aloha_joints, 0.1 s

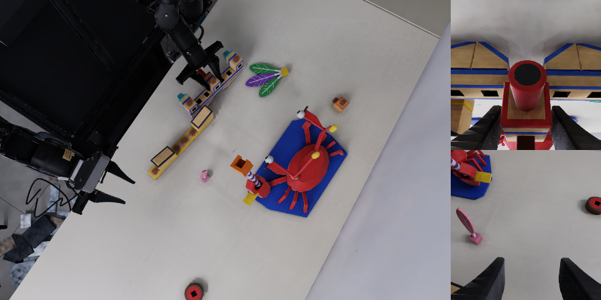R joints 14 38 -25 -3 31 4, 222 -268 220, 77 11 -63, 15 -99 2, 42. L joints -74 81 -24 74 38 57, 200 118 77, 62 -12 -77, 20 98 0, 42. Camera 453 -195 964, -12 18 -98, 84 55 0
[-1.283, 1.417, -0.411, 1.297, 0.658, 1.002, 0.42, 0.242, 0.665, -0.430, -0.056, 0.541, 0.076, 0.43]

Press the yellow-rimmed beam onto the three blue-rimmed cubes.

[-1.293, 1.403, -0.411, 1.288, 0.671, 0.999, 0.44, 0.220, 0.650, -0.438, -0.009, 0.536, 0.019, 0.43]
